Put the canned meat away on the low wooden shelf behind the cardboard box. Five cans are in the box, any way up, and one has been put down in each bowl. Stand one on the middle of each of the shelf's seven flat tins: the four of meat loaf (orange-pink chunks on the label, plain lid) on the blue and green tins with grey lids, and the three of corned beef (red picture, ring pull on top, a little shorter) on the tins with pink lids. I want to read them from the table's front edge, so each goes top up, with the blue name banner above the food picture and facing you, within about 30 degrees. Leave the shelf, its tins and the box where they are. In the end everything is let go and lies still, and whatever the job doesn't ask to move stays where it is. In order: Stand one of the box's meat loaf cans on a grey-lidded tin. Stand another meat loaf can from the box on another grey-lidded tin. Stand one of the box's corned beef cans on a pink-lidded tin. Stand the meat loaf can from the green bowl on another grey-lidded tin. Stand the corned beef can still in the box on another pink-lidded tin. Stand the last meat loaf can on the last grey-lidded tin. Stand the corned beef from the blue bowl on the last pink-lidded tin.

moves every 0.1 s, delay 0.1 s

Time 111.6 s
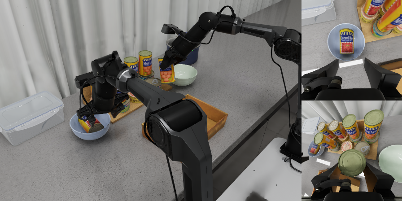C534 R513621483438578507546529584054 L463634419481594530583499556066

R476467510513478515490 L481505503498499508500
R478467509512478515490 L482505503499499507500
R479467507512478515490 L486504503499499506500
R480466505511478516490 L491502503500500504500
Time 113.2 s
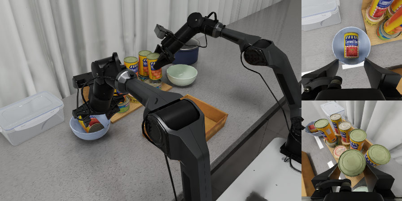C534 R502626498428568486481500598054 L459636419474592528582506557066

R493457486498498512490
R493457486498498512490
R494461487498498511490
R495469488498498509490
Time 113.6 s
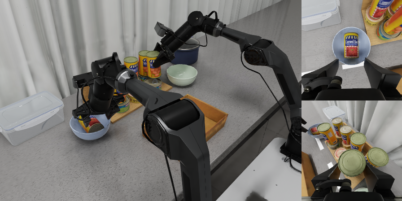C534 R501622497426565486480500598054 L459635419474592528582506557066

R497479491499499506490
R498490495499499503490
R498498498
R498501499
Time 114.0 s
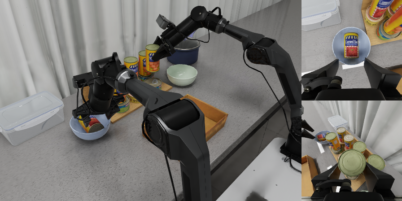C534 R501615495422560484479499598054 L459635419474592528582506557066

R499503500
R499504500
R499504500
R499504500
R499504500
R499503500
R500503500
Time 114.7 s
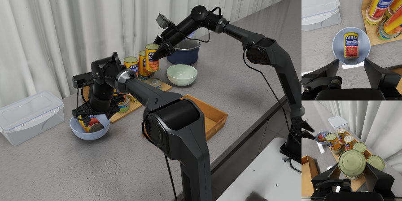C534 R500615494421560484479499598054 L459635419474592528582506557066

hold
hold
hold
R501506500500498501490 L497505503
R501512500500496501490 L494510507501500499500
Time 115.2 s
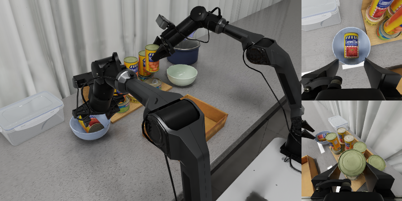C534 R500616494422560483479500598054 L459635419474592528582506556066

R501519502501496501490 L490518512
R501520505 L489523515
R501518507 L490520513502499499500
R501514506500500501490 L492517512
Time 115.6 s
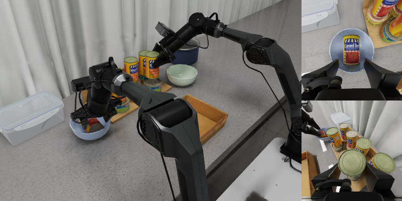C534 R500623493423560479473500596054 L456642423474592528583507556066

R501508505 L493513510
R502506504 L494511509
R502507503 L496508507
R502508503 L497505505
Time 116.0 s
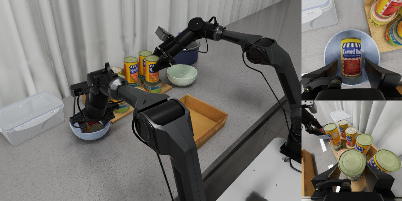C534 R500627493423560478473500596054 L453647426474592528583506556066

R502506503 L498504504
R502505503 L499504503
R502503502500500500490 L500503503
R503503502 L501501502
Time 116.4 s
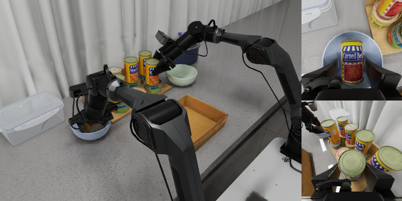C534 R500630494423560479473500596054 L452649427473592529582506556066

R503503502 L502500501
R503503502 L502500500
R503503501 L502500500
R504503501 L502499500
